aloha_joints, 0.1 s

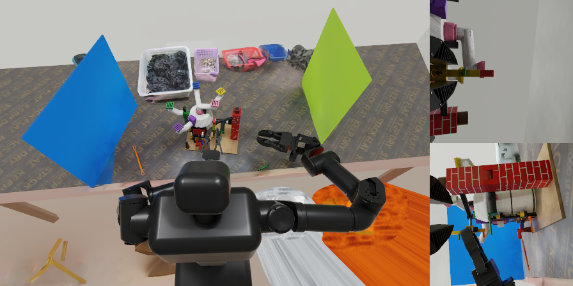R joints 63 -86 -41 -110 103 17 -47, 409 -253 205, 37 92 -13, -92 38 8, 26. L joints -30 26 -76 -112 9 -5 69, 441 -37 224, 91 -13 40, -14 -99 0, 22. Camera -167 -34 1178, 49 0 -87, -3 -100 -1
[-0.530, 0.450, -1.319, -1.951, 0.156, -0.088, 1.203, 0.23, 1.105, -1.502, -0.722, -1.915, 1.806, 0.300, -0.826, 0.27]

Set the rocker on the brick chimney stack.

[-0.534, 0.445, -1.315, -1.939, 0.161, -0.095, 1.199, 0.00, 1.105, -1.502, -0.722, -1.915, 1.806, 0.300, -0.826, 0.29]
